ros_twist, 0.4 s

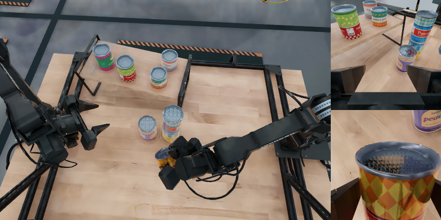R -124 9 102, 15 64 -76, 76 -57 -32, 67. L -5 246 175, 54 -70 -47, -79 -61 -1, 79. Camera -283 20 810, 45 2 -89, 7 -100 2

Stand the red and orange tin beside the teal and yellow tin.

right_twist: {linear: {x: 0.076, y: -0.123, z: -0.005}, angular: {x: 0.41, y: -0.60, z: -0.06}}
right_gripper: {position: 0.057}
left_twist: {linear: {x: 0.000, y: 0.000, z: 0.000}, angular: {x: 0.00, y: 0.00, z: 0.00}}
left_gripper: {position: 0.080}
